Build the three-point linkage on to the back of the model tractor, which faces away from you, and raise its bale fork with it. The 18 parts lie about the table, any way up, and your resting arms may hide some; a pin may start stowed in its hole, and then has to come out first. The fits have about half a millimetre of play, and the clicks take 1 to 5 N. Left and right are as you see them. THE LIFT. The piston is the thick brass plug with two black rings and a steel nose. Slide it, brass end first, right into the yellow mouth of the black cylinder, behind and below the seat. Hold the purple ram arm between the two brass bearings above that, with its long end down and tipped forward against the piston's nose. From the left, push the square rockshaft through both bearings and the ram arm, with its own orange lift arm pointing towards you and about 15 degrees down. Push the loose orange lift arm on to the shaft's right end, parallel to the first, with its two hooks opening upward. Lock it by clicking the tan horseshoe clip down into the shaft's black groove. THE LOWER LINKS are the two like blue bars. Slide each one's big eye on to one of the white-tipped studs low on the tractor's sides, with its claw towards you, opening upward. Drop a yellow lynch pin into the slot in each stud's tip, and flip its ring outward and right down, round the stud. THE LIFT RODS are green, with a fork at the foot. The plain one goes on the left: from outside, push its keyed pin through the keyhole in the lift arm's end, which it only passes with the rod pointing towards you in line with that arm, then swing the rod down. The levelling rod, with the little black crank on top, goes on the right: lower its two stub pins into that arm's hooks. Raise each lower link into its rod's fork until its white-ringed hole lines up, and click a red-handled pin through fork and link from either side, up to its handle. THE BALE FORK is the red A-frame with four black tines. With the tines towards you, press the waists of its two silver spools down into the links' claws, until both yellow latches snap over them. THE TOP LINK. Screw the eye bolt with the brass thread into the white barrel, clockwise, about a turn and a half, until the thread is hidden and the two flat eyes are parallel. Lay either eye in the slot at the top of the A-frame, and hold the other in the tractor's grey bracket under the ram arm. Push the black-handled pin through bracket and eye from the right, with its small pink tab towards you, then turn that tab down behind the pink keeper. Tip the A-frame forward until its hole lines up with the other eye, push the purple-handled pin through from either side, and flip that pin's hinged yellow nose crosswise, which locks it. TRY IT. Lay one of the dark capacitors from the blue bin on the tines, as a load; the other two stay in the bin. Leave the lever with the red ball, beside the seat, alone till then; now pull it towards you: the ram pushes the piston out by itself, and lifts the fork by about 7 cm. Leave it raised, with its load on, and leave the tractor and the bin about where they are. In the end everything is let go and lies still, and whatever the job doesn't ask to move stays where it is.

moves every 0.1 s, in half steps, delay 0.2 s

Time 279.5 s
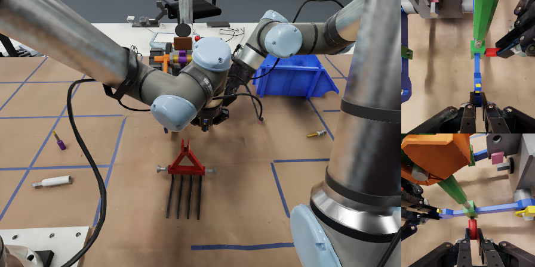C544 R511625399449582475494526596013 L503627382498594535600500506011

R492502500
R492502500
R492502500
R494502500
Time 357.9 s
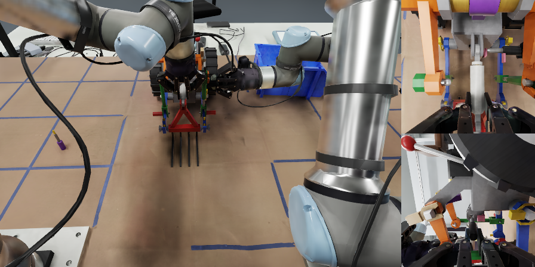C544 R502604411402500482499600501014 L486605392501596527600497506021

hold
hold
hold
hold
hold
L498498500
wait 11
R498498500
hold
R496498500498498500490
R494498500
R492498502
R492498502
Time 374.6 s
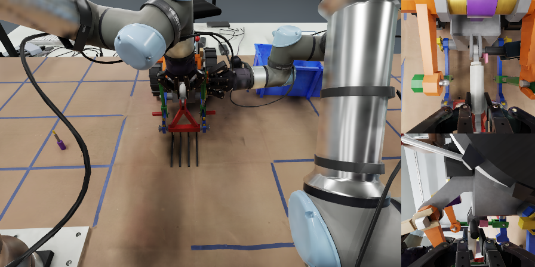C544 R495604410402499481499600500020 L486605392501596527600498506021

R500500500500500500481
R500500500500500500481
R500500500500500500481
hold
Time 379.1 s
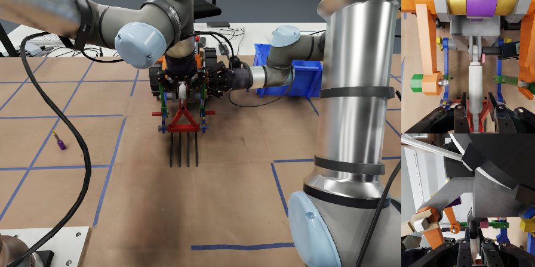C544 R494604410402499481499600500014 L486605392501596527600497507033

R496502500
R496502500
R496502500
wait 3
R498502500516502501490 L500486496
R498502500532502502490 L500474492
R500502500556502503490 L499450486
R500500500574500504490 L501430482
R500500500588500505490 L501426482
R500500500594500505490 L501428482
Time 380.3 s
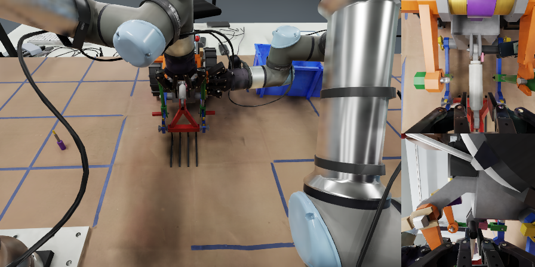C544 R494604410402501482499599511014 L486602391501596527600498507033

R500500500598500505490 L501448486
R500498500600500505490 L500464492
R500498500602500505490 L500478496
R500498500602500505490 L500488498
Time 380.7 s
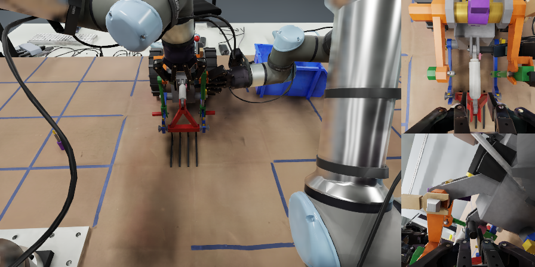C544 R493604410402506483497588547014 L486595389501596527600498507033

R500498500602500505490 L500492500
R500498500602500505490 L500494500
R500498500602500505490 L502496500
R500498498602500505490
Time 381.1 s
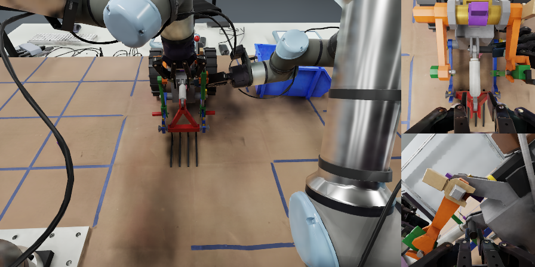C544 R493604410401510486495561579014 L485593389501596527600498507033

R500498498594500503490
R500498498584500502490
R500498498560500501490
R500498498538500502490
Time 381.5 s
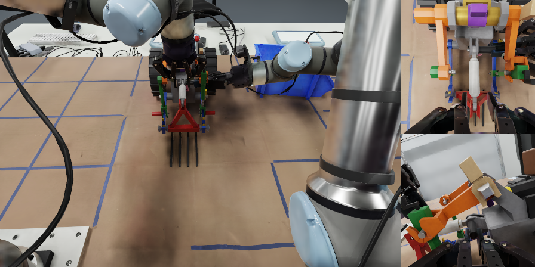C544 R493605410401513491495523597014 L486592389501596527600497507033

R500498498522500501490
R500498498510500501490
hold
hold
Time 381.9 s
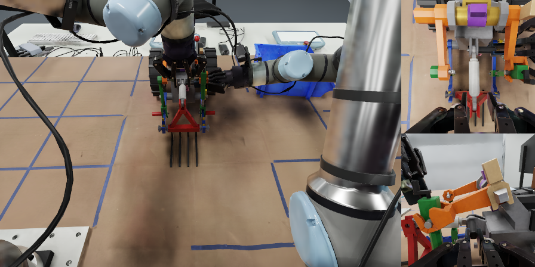C544 R493604410401514494495503600014 L486592389501596527600497507033

hold
hold
R500498498502500500514
R500498498502500500508
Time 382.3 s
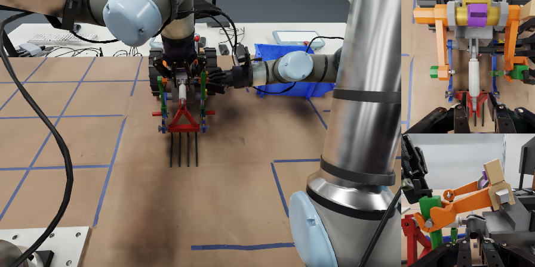C544 R493604410401514494495502600014 L486592389501596527600497507033

R500498498500500500508
R500498498500500500508
R500498498500500500508
hold
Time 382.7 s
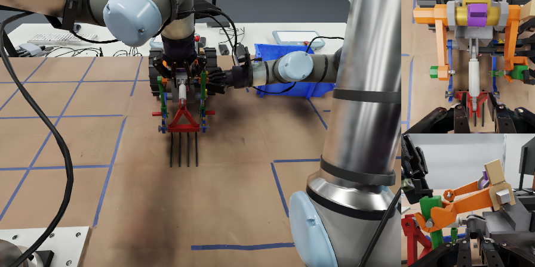C544 R493604410401514494495502600020 L486593389501596527600497507033

R502500500
hold
R506500500 L484504497498498500490
R512498501 L468506494498498500490
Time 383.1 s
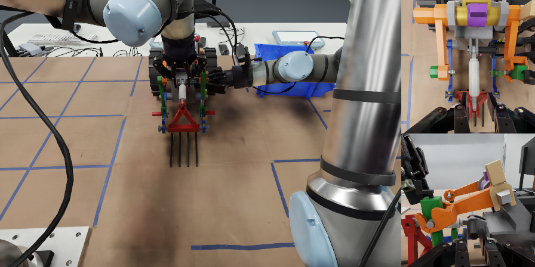C544 R493604410401514494495502600022 L486593389501596527600497507033

R530496502500502496500 L429516486494494500490
R546494500500504492500 L395522479492492500490
R574490496499508480500 L351532468488490497500
R597488489496512470500 L322538461486488497500
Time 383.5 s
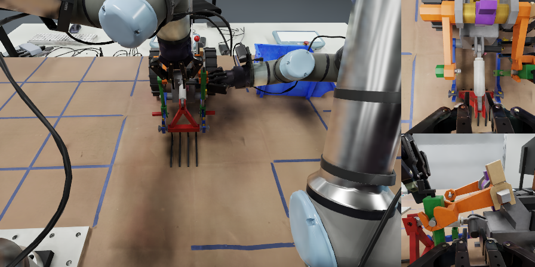C544 R495604410401514494495502600022 L482594388500597526600498508024

R619482476494518454500 L300544456484486497500
R636478463493522442500 L288548453482484497500
R647470448492528431500 L282550453482484497500
R652466436492534423500 L278552452482482497500
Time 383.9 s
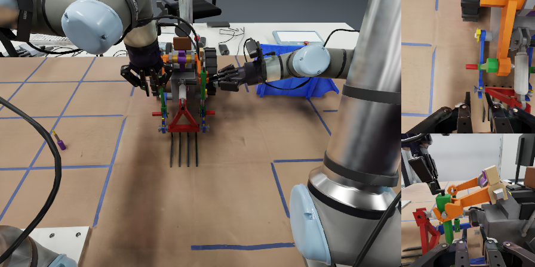C544 R505602408403526498499503600022 L462598384500598520599498513023

R654460424492538419500 L278554451482482497500
R654458418492540417500 L276554450482482497500
R642458419494538424500 L276556450482484499500
R630460425496536432500 L276556450482484499500
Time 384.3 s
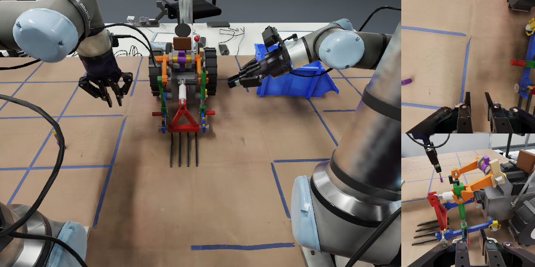C544 R523598401416554508512505599022 L435605379499599513598498520023

R603468439497530446500 L290552453482484499500
R581474452498524458500 L304548456484486499500
R554484469497516472500 L342538464486488499500
R533490482499510484500 L375532472490490499500
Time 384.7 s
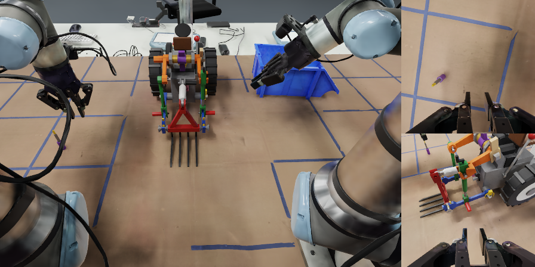C544 R538593392437576517527501596022 L408611373499600505596499527023

R516496491498506492500 L419520480492494500500
R508498494 L451512487
R504500498 L474506495
L486502497
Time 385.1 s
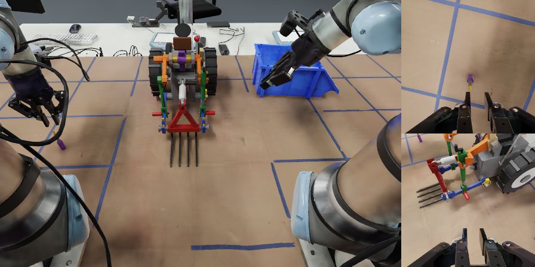C544 R543592389445581520532499595022 L392615370499600500595501531023

L494500500
hold
hold
hold
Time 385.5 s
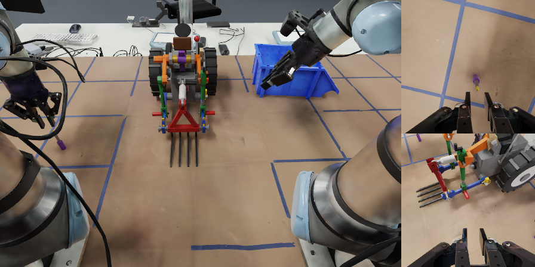C544 R544591388446581520533499594022 L389616369499600499595501531023

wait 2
L502510500502506500500
L504520500502512500500
L504542500502524498500
L506560500502534498500
L506570500502536498500
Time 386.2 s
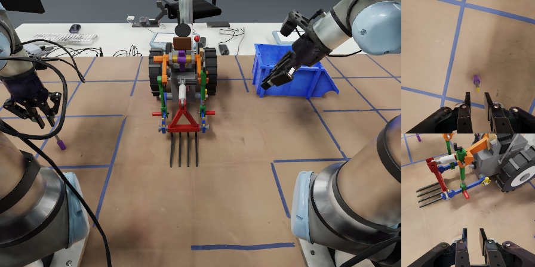C544 R544592388445581520533499594022 L389617369499600499596501529023

L504572500502532498500
L504568500502524498500
L502562500502514498500
L502550500500508498500
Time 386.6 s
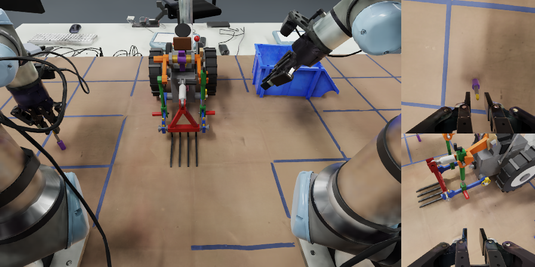C544 R544592388445581520533499594022 L390624370500600500599500516023

L502540498
L500526498
L500516498
L500508498500500500477
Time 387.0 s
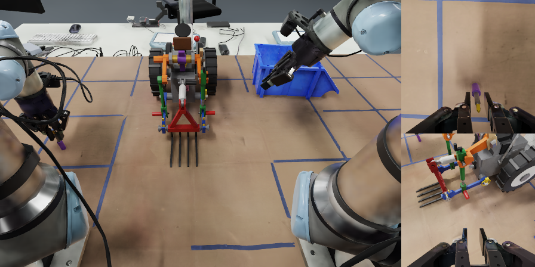C544 R544592388445581520533499594022 L390630370500600501599500511023

L500502498500500500477
L500502498500500500477
hold
L500500500500500500490
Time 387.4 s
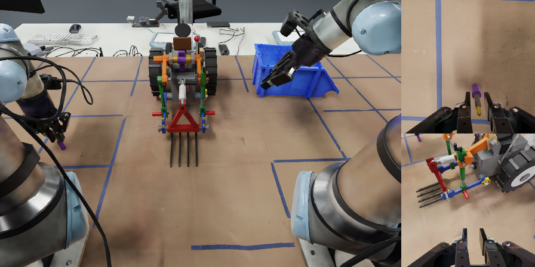C544 R544592388445581520533499594022 L390632370500600501599499511016

L500500500500500500492
L500500500500500500492
L500500500500500500492
R492496502498496504510 L500492500
R484490501496492508510 L500484500
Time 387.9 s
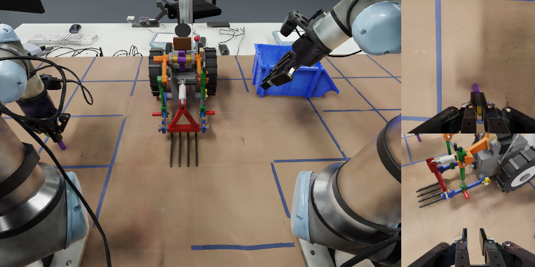C544 R544592388445581520533499594022 L390632370500600501599499511008

R466478506487480515510 L504464500
R449466509481472525510 L506446502502498498492
R427452514472460537506 L526422505506492492492
R411440515468452544500 L546404508511486487492
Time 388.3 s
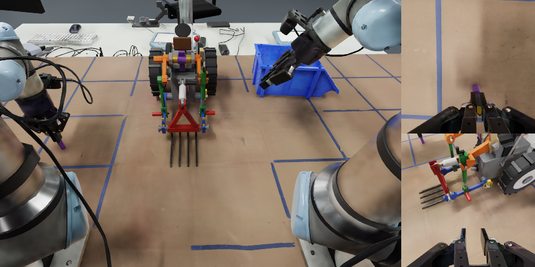C544 R542590389442580516530502595029 L390630369501600501599499511008

R399430519463446552500 L581390514519476475492
R391424520461442556500 L613382520526468465492
R389420522459442560500 L641376525528460453492
R387420522459442562500 L663372528531454446492
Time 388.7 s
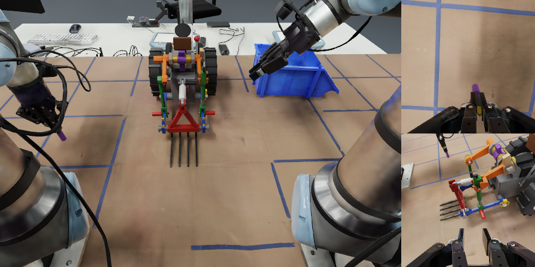C544 R532584390429570494509518598032 L395620370506600505598493517008

R387418522459442564500 L675370531531452440492
R387418522459444566500 L681370529529450433492
R387418524459446566500 L685370530528452431492
R389418524458446568500 L687370530526454427492
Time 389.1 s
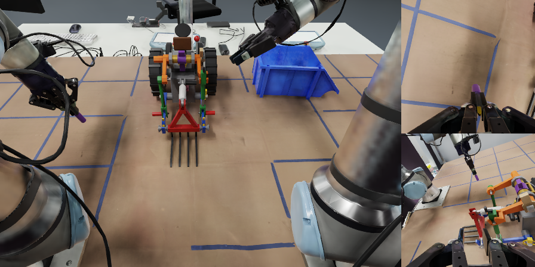C544 R519574392419547464478533592032 L413605374524595520590470532008

R397426523461452562500 L687368530522456425492
R405432521465456558500 L687368530520458423492
R425446518472466547500 L687368528516460421492
R441458515478474537500 L687368526514464421492
